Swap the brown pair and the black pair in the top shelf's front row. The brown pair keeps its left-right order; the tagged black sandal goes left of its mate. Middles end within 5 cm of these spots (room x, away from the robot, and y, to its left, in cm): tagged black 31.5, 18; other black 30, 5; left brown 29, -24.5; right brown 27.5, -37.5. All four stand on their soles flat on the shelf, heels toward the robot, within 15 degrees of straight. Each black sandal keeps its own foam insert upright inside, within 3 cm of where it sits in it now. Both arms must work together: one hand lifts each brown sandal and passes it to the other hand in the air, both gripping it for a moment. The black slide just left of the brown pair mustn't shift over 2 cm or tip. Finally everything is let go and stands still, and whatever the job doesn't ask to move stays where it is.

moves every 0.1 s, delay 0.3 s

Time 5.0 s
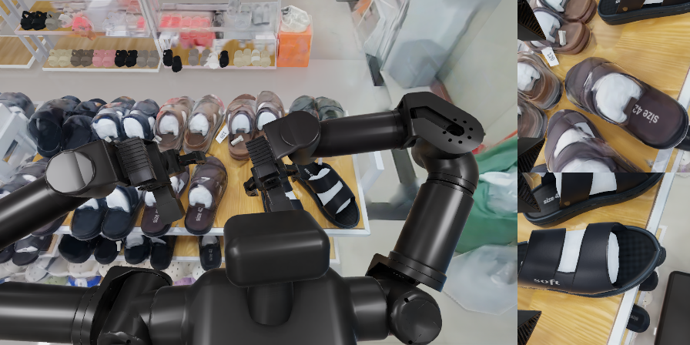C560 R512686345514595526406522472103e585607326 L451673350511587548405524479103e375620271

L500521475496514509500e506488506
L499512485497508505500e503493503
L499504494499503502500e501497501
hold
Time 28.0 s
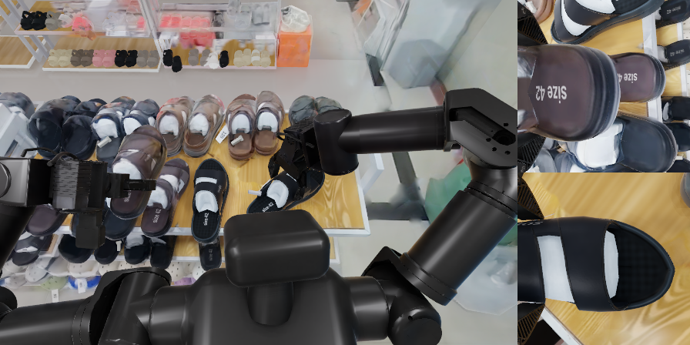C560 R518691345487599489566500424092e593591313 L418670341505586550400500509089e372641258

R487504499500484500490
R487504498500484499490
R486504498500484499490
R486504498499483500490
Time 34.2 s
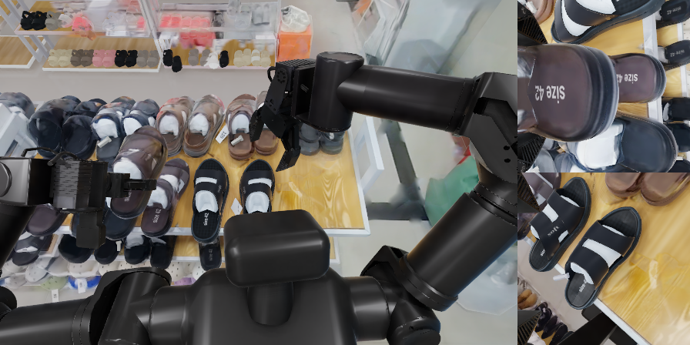C560 R503653346474595483557501418103e585578304 L419670341505586550400500509089e372639258

L534495514500507502490e505460521
L541495515501509502490e509454523
L545492517503511502490e514449524
L551495516502513503490e520447526
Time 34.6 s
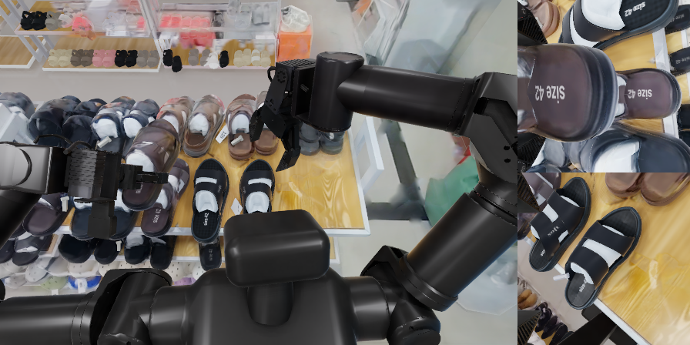C560 R503653346474595483557501418103e585578304 L428668346508586550401500516089e373628263

L555500513502514503490e526447528
L558505510502516502490e531449528
L559509505501518502490e535452526
L559511500500519503490e540455526
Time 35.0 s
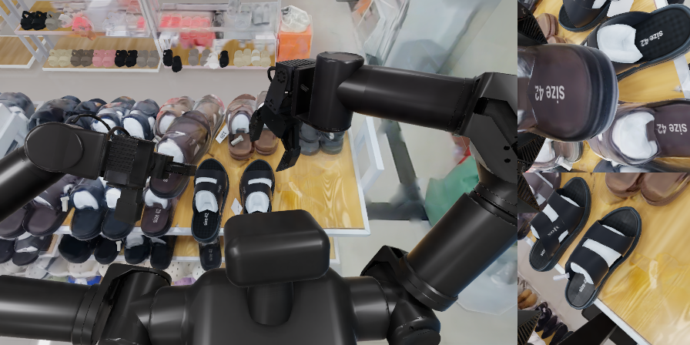C560 R503653346474595483557501418103e585578304 L448665353516585550405499531089e379609273

L558516495500519503490e543460525
L555519490499520503490e544466522
L549521484498520503490e543471519
L542521481497518502490e541476515
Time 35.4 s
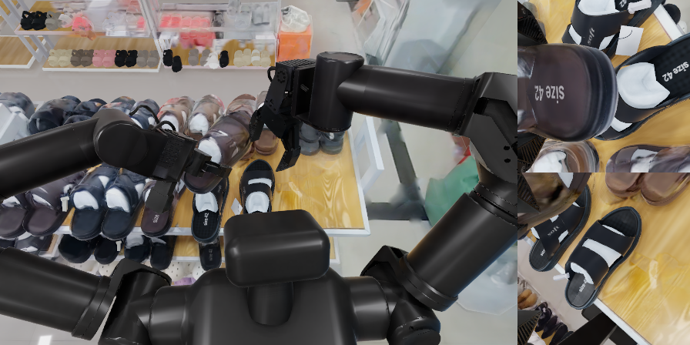C560 R503653346474595483557501418103e585578304 L473668355528584546416498554089e392591283

L534520480496515502490e536481512
L526518482497513503490e531486510
L519514487498510502490e523491507
L511509491499506501490e514495504
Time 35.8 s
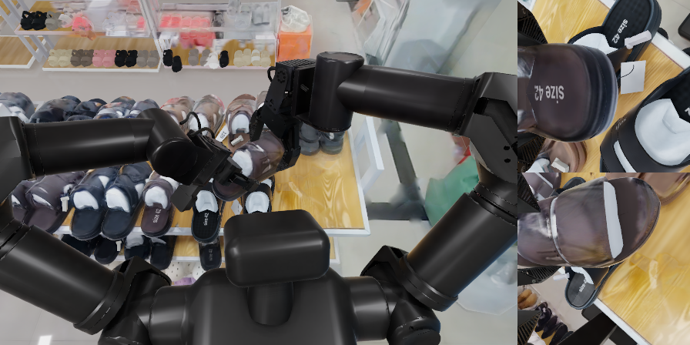C560 R503653346474595483557501418103e585578304 L493676349537586534434499575089e408580291

L503504497e505498501
hold
hold
hold
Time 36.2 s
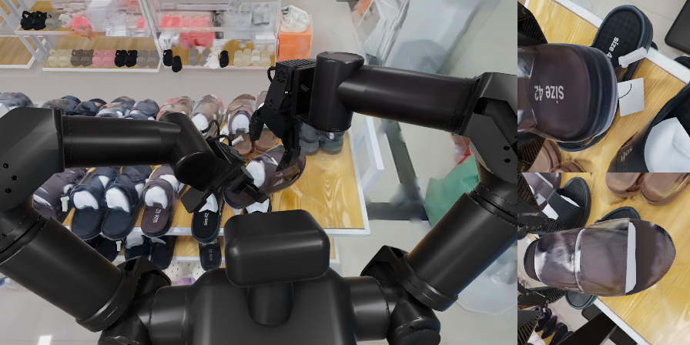C560 R503653346474595483557501418103e585578304 L500681344539588527443500582089e416577293

hold
L501493501
L501487501
L501483501
L501483501500500499490
L501482502
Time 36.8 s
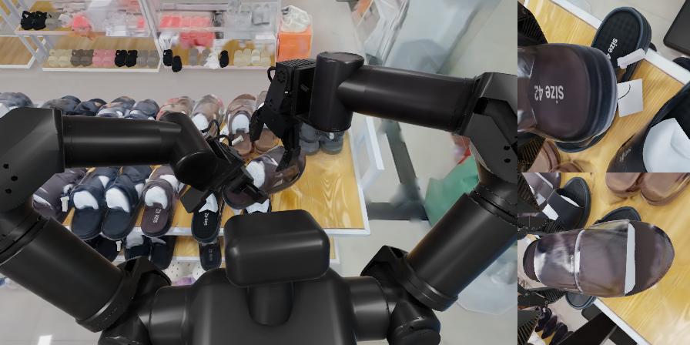C560 R503653346474595483557501418103e585578304 L500680344539588527443500582089e417576293

L501482503
L502482502
L501484501500501500490
L501484501
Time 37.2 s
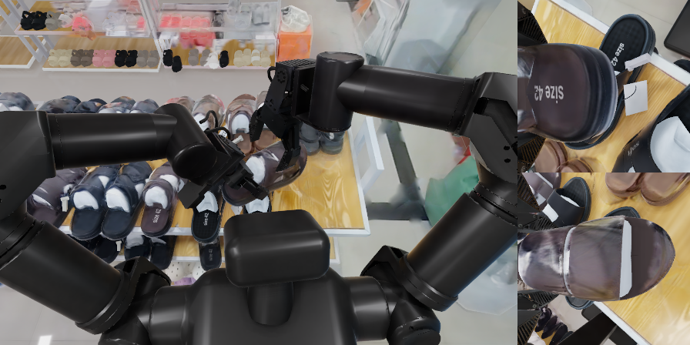C560 R503653346474595483557501418103e585578304 L500674344539588526443501582089e416574290

L501484502
L501483501
L501484501
L501486501
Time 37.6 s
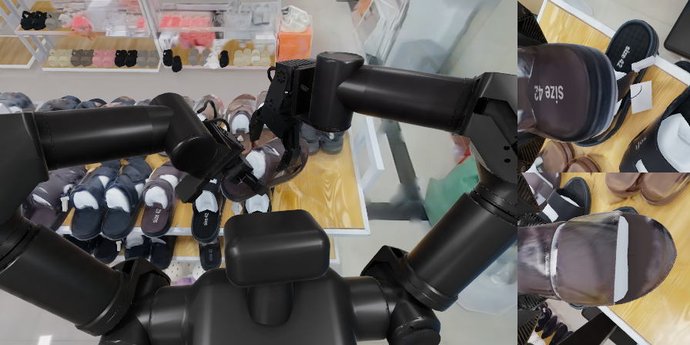C560 R503653346474595483557501418103e585578304 L500668344540588525444501583089e417573287

L501488501
L501491501
L501494501
L501497500
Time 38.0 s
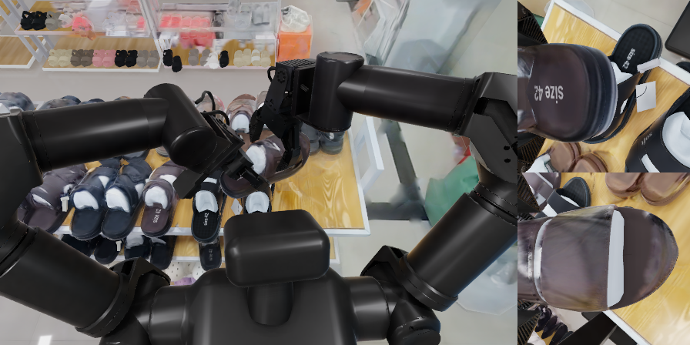C560 R503653346474595483557501418103e585578304 L500663344540588526444501583089e417572285

hold
hold
hold
R500500500500500500460
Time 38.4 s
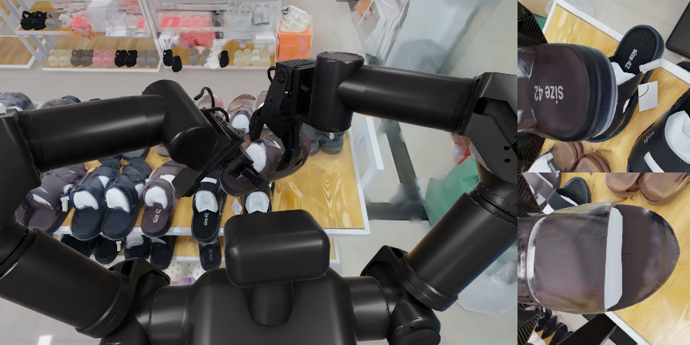C560 R503653346474595483557501418103e585578304 L500661344540588526444501583089e418571284

R500499500500500500460
R500499500500500500461
R500499501500500500471
R500499501500500500472
R500499500500500500472
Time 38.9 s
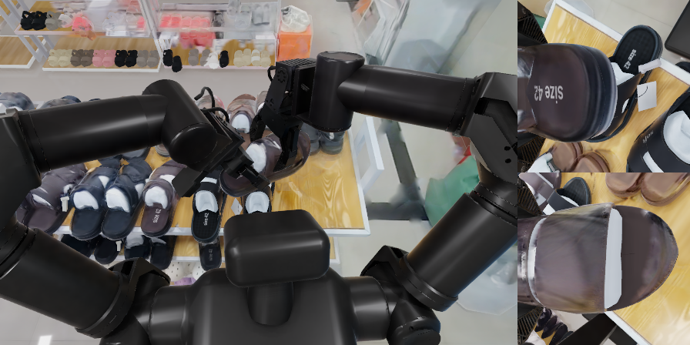C560 R503653346474595483557501418089e585578304 L500661344539588526444501583089e418571284

hold
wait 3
L500499500500500500515
L500499500500500500515
L498497499500500500513
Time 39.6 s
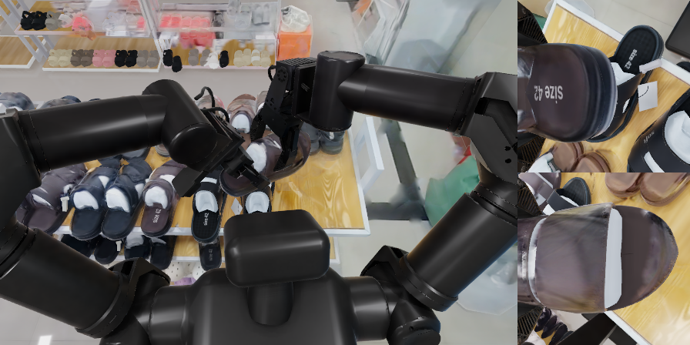C560 R504652346474595483557500418088e585578304 L500661344539588526444501583089e418571284

L496497498500500500507
L491497495
L488495492
L488495492
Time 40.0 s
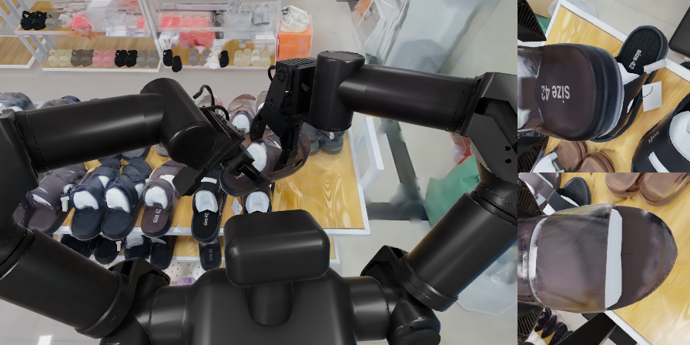C560 R504652346474595483557500418088e585578304 L501659345541587527444501583103e417571283

L488495492
L488494492
L489495493
L491496494
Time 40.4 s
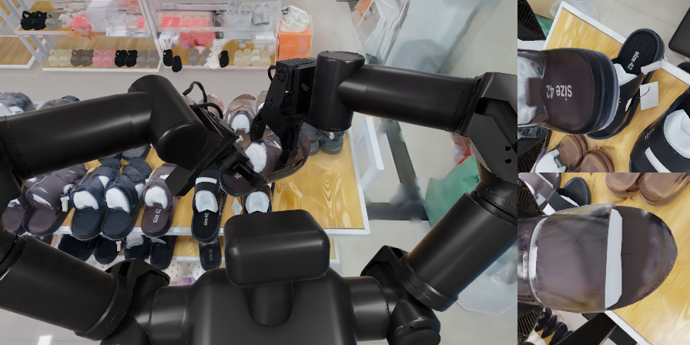C560 R503652346474595483557500418088e585578304 L498655343541587527444501583104e415571280

L493499496
L495502497
L495504498
L496504498
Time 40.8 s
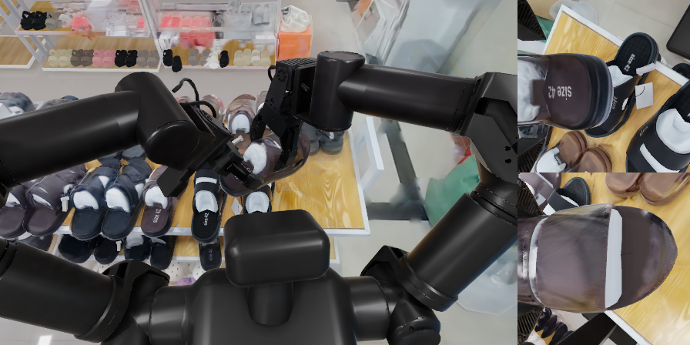C560 R503652346474595483557500418088e585578304 L495652341541587527444501583104e413571278

L496504498
L496505498
L497504499
L497503499
L498502499
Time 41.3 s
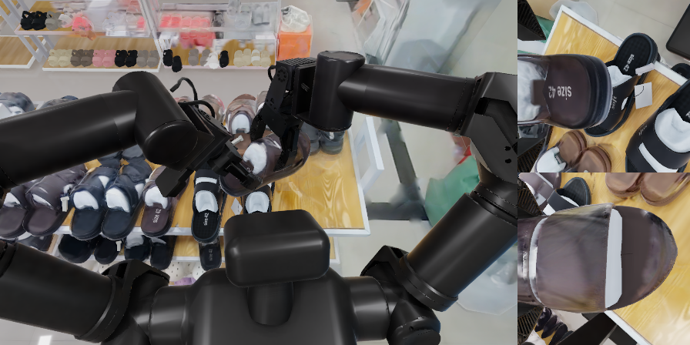C560 R503652346474595483557500418088e585578304 L495652341541587527444501583104e412571277

hold
hold
hold
R500500502e499500501
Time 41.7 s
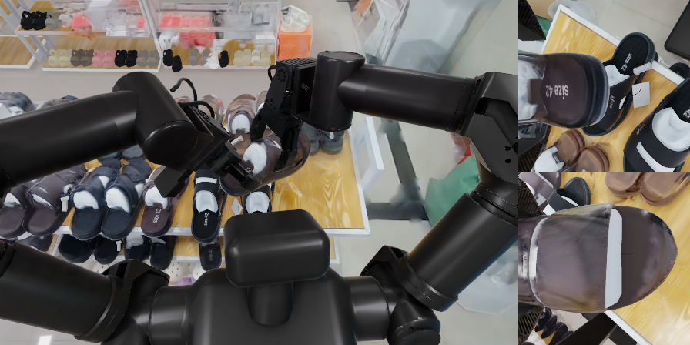C560 R503652346474595483557500418088e585578304 L494653340540588526444501583104e412571277

R502501505501498501490e502502502
R505504509502495502490e505505503
R509506513502493502490e509508505
R513508516503491503490e511511506
R517511517504489503490e514513506
R523515517504488502490e516515506
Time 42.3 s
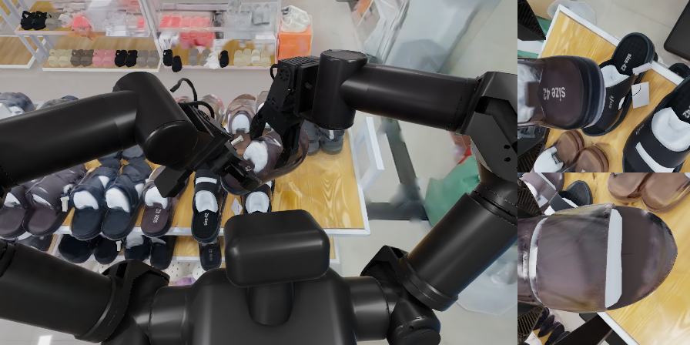C560 R504653349473595484561504421088e586579305 L494653340540588526444501583104e412571277

R527519515503486502490e517516506
R532523512503485501490e518518506
R538528508502485500490e519519505
R542531502501484499490e519520504
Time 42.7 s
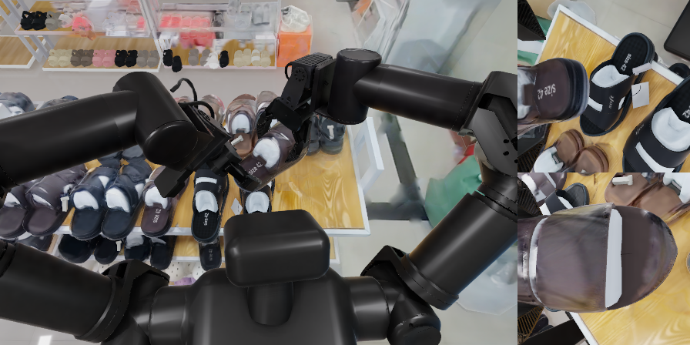C560 R511657355473595485574511434088e591584307 L494653340540588526444501583104e412571277

R547535498500483497490e519520503
R549536493499483497490e518520502
R550537488498484496490e518520501
R551537484497485496490e517519500
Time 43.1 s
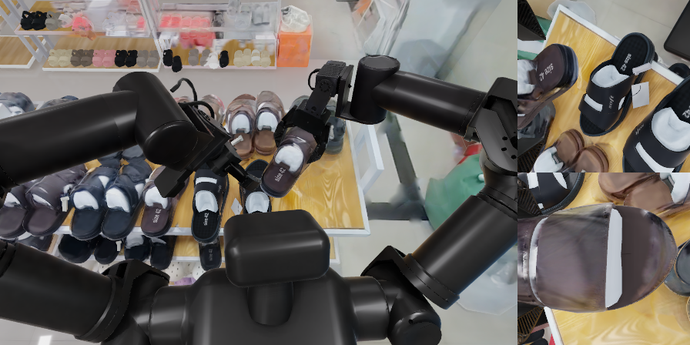C560 R526668358477596483588513455088e598591309 L494653340540588526444501583104e412571277

R549534481496485496490e515518499
R547531481496486496490e513516499
R541527481495488496490e511514499
R534522482495491497490e509512499
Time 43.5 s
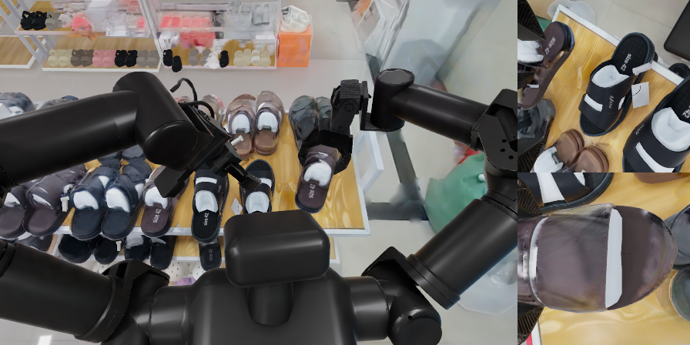C560 R546682354488596477597507478088e605598309 L494653340540588526444501583104e412571277

R526516486497494497490e507509498
R516510491498496498490e505505498
R507504495e502502500
R503502498
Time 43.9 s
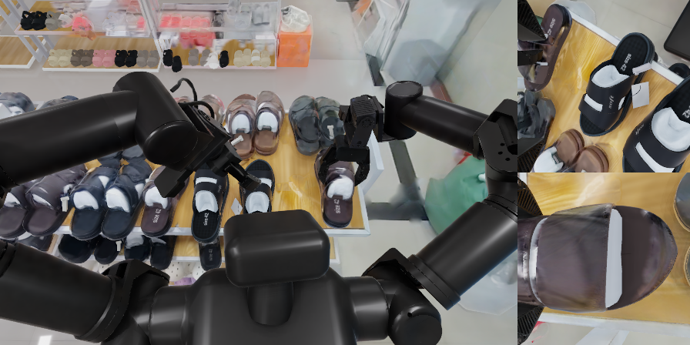C560 R561691347497595470600501493088e609603309 L494653340540588526444501583104e412571277

R502501500
R502501499
R501501499
hold
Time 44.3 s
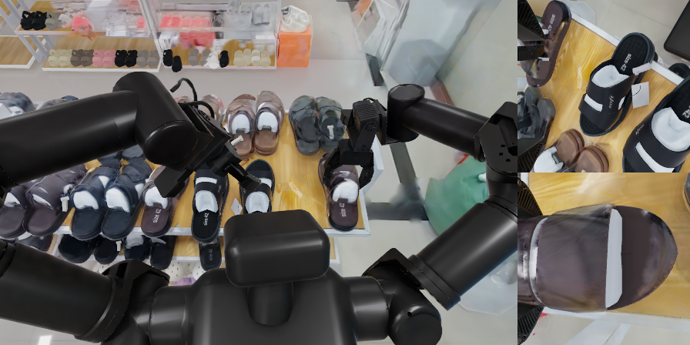C560 R564693346498595469600500496088e610604309 L494653340540588526444501583104e412571277

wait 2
L497501501500499500500e500500499
L487505506500496501500e497500496
L473508511501491502500e494501492
L459511515501487503500e489502488
L449514515501485503500e486503485
L440517514500482504500e484505482
L433520509499480504500e482506479
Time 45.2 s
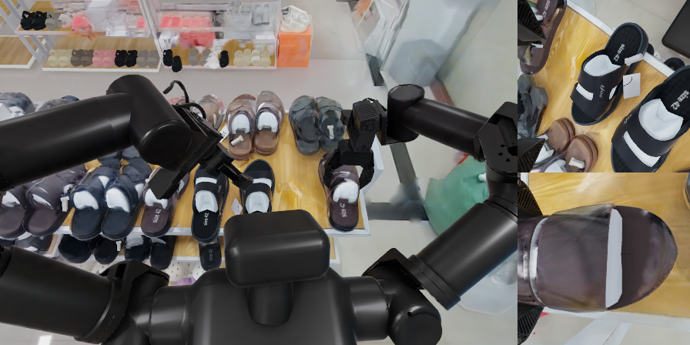C560 R564693346499595469600500496088e610604309 L486656343535589529437499578104e411571275

L430523502498479503500e481508477
L431526495498479502500e479511475
L435528488497480501500e479513475
L442530481496481501500e480514477
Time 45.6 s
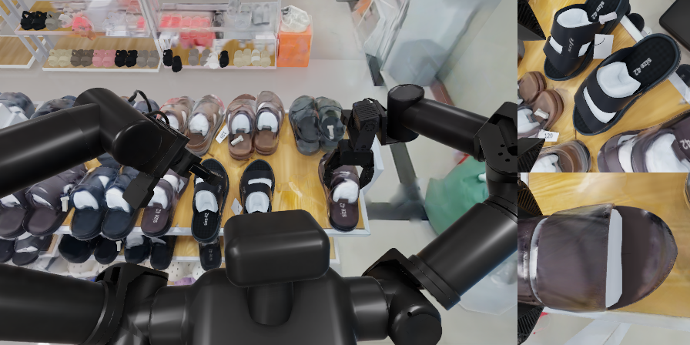C560 R564693346499595469600500496088e610604309 L461664347521591535420496559104e405574268

L449530477495482500500e481515478
L459530473494484499500e482515480
L467528473495486499500e484515482
L476525474495488499500e487514484
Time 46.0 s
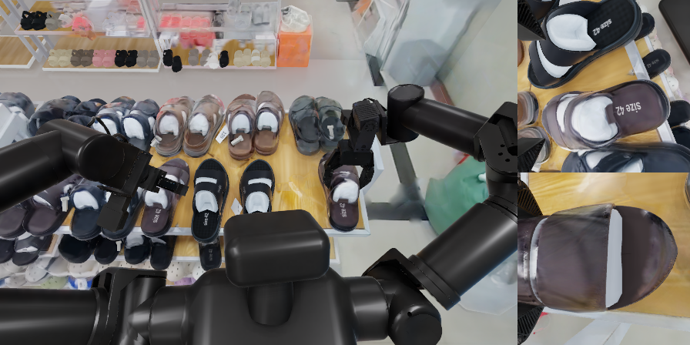C560 R564693346499595469600500496088e610604309 L435677341509593534407495535104e397578259

L484520477496491498500e489512487
L491515483497494498500e492510490
L495508490498496499500e495506494
L499503497e498503498
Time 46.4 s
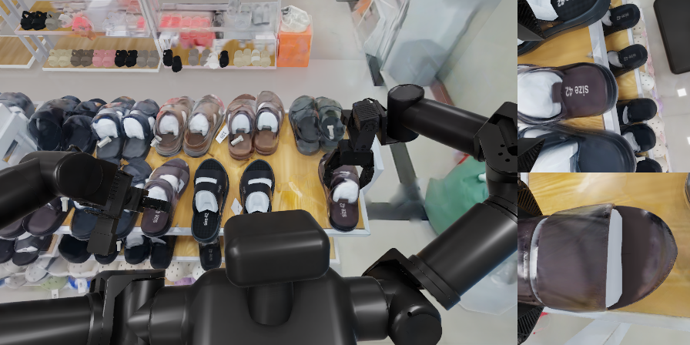C560 R564693346499595469600500496088e610604309 L423688330503596528402498518104e391584253

hold
hold
hold
hold
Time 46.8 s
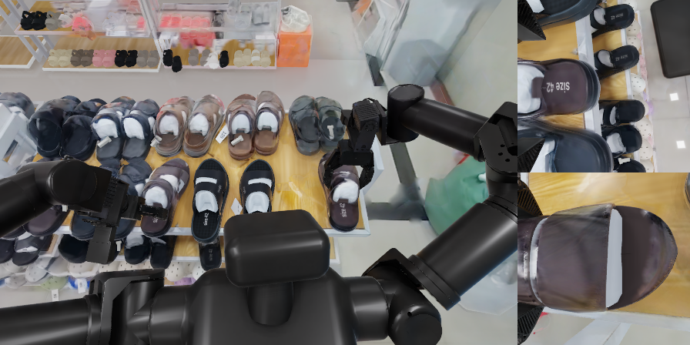C560 R564693346499595469600500496088e610604309 L421691326503597525401500513104e390586251

R500506500 L502505502
R500512500 L503511502
R499514499 L503515501
R499512500 L503515501
R499510500 L503515501500501500500
R499508501e498500502 L503515501
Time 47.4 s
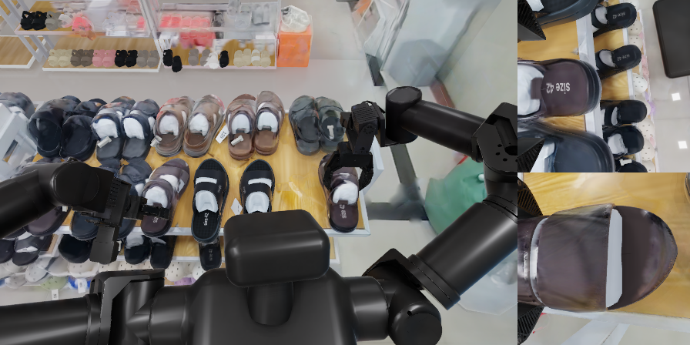C560 R564696346500595469600499496088e610605310 L421694327503596526401500513104e389587253

R499506501e498499501 L502516502
R500504500500500500516 L501516502
R499502500500501500516 L501515502
R499500501500501500514 L501515503
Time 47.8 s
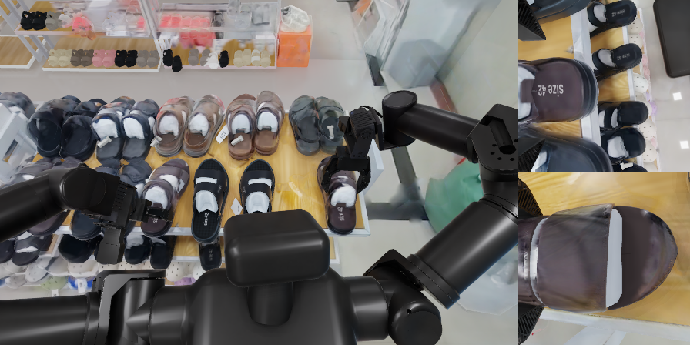C560 R564700346499595469600500496088e609607311 L422699328503596526401499514104e386590256

R499499500500500501507 L501515504
R500496501 L501514504
R500493503 L501514503
R500489504 L500512503
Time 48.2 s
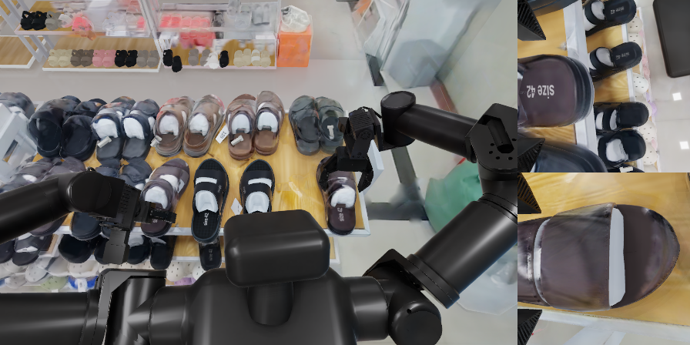C560 R564701346499595469600500496102e609607311 L423705329503596526401500514104e384594260

R500487505 L500510503
R501486505 L499507503
R501486505 L499505502
R501486505 L497501502500500500480
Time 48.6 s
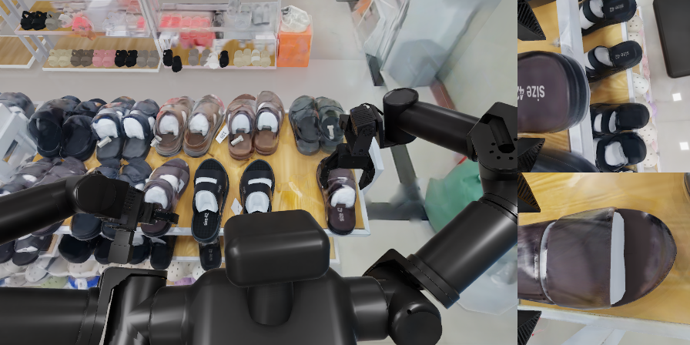C560 R564698346498595469600501496103e609606311 L423710330503597526401500514104e382597263

R501486506e491487501 L496499502500500500480
R501486505e489485501 L496499502500500500460
R501485505501501499500 L498499501500500500464
R498486504501504499500 L499498501500500500469
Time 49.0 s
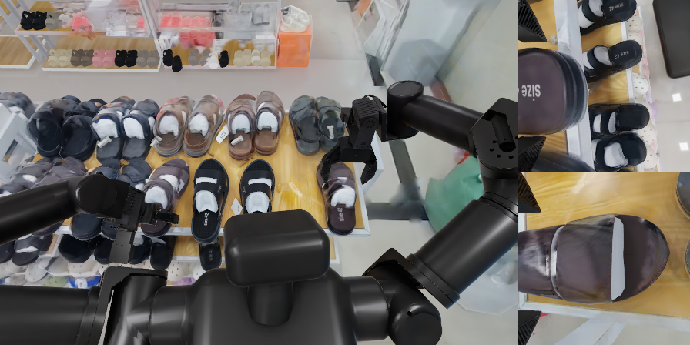C560 R564692348498595469600501496103e607603311 L422712331503597526401500514096e382598264

R496487503500507500500 L499496501500500500470
R494488501500509500500 L501492501500500500471
R493488500501511499500e494481491 L502489502501500500471
R492487499501511499500e493479489 L502486503
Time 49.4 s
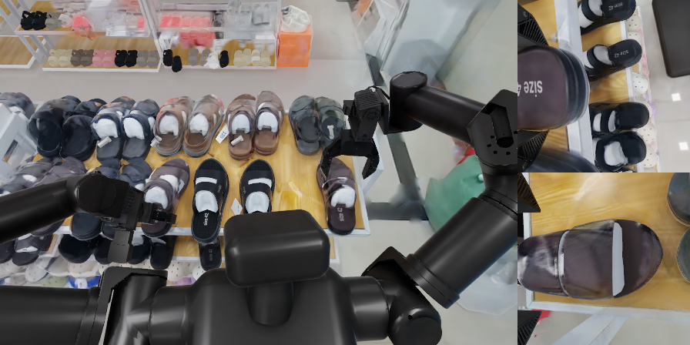C560 R563687350497595469600500492103e604598310 L422711330504597525401500514086e382597264

R493486500501511499500 L501484503
R493488499500511500500 L500483503
R492488499500511500500 L499482504503500500490
R492488499501512499500 L498482505503499500490
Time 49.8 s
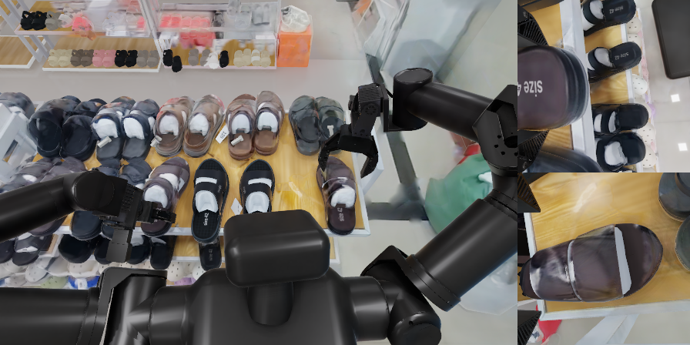C560 R560682350493595471597500477103e603592306 L423708330504597525401501514085e383595262

R492488499501512499500 L499483503
R491487499501511500500 L499483504502500501490
R492487500501511500500e491483488 L499482505503500501490
R492487500501511500500e490483488 L499482504
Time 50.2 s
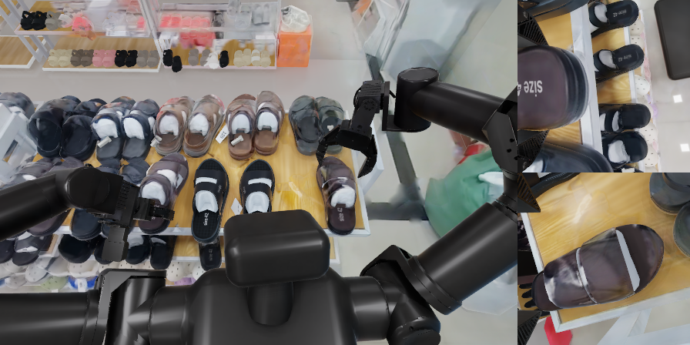C560 R556677350489595473592500461103e602587302 L423702330504596526401501514085e385592259

R493488500500512499500 L499482503
R492488499500512499500 L499482504503500500490
R492488499501511499500 L498482505503500500490
R491488499501511500500 L499483503
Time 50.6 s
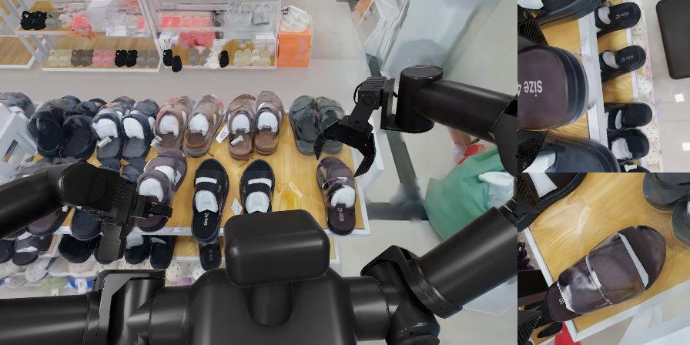C560 R553673350484596475584500446103e600581297 L423696330504596527401500514085e387589256

R491488499501512500500 L498482504502500500490
R492488500501511500500 L498482505503500500490
R492487500501511499500 L499482505503500500490
R492487500501512499500 L499482504
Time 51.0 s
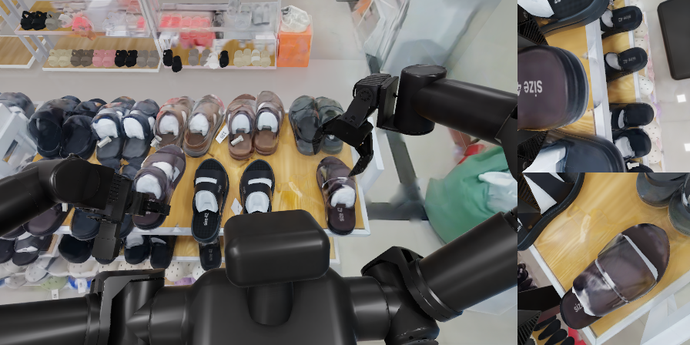C560 R549668349481596479574500433103e597576292 L423690330505596528401501514085e389587252

R492489499501510500500 L499483505
R495492500500507500500 L498486505503499501490
R497494500500505500500 L498490504
R498497500 L499494502
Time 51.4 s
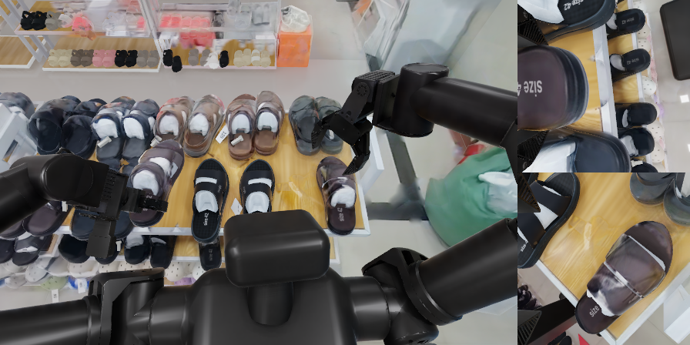C560 R545663349478596483562500422103e594572287 L423684330505595530401501514085e390585249

L500497502
L500498502
L499498502
L499498502
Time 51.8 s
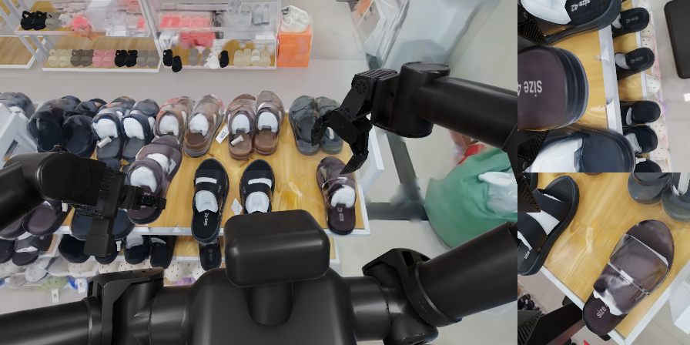C560 R544661349477596484557500418103e592570285 L423682330504595532401500513085e391584248

L499498502
L499499502
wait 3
R496500501e498500501
R484499504501500499500e495500507
R466499506501500498500e491502515
R450498505e487503522
R440497501e485505525
R436495495e484507526
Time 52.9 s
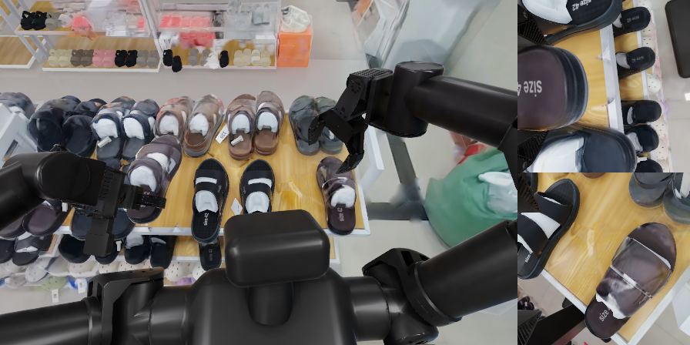C560 R540661350478596485556500417103e591570287 L423681331504595532401499513085e392584248

R437494489e485508525
R443493485e487508522
R455493485499498502500e490507517
R471495489499498503500e494505510
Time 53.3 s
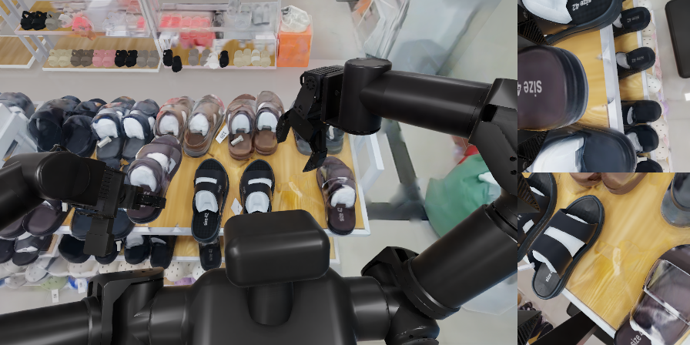C560 R518660350479597486555500417103e585572296 L423681331504595532401500513085e391584248

R488497495e499502504
R497499499
hold
hold
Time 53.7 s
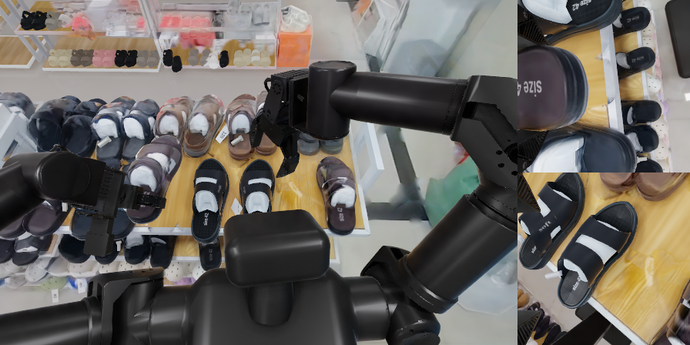C560 R504657345477596485557500418103e582574301 L423681331504595532401500513085e391584248

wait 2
L501499501500501500490e501499502
L504496505500503501490e504495507
L508493510500506504490e508490514
L514492515501509506490e513485522
L523493518501512507490e517483528
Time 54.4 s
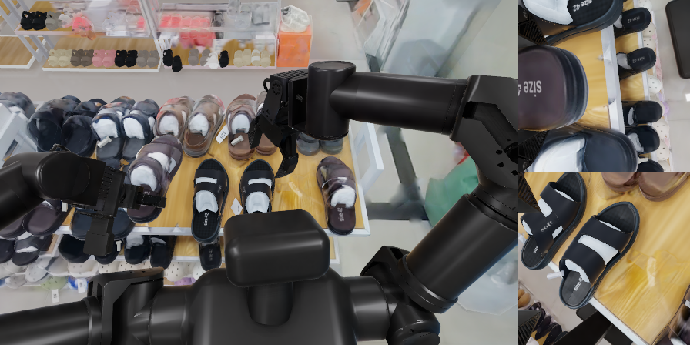C560 R503657344477596484557500418103e582575302 L423681332504594533401500514085e392584249

L533494520500515507490e521482535
L545497519499519506490e524484542
L556502515498521504490e525487545
L567507509497523502490e527492548
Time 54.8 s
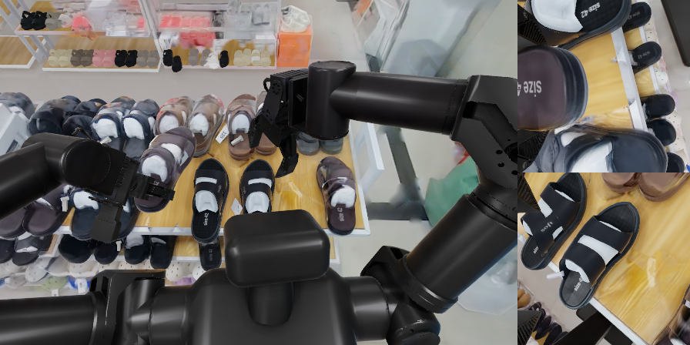C560 R503657344477596484557500418103e582575302 L430677338502594534404492528085e397579257

L574510502497524501490e527496549
L578512494496523499490e527501548
L577513486495522497490e525505544
L572512481494520495490e522508539
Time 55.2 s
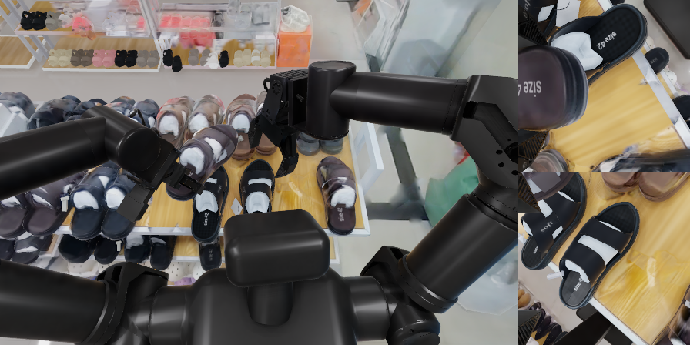C560 R503657344477596484557500418103e582575302 L454676345508594532417488554085e406574274

L561510478495517495490e518509533
L546507481496513496490e514508525
L528504486497508498490e509505515
L512502494498503499490e504503507
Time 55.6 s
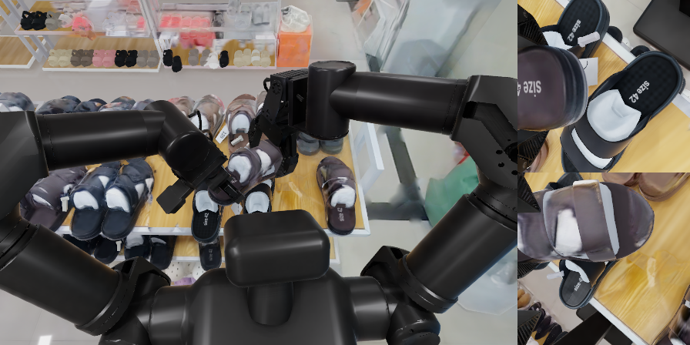C560 R503657344477596484557500418103e582575302 L483680341521595523436496576085e415575289

L503502497
L500501499
hold
hold
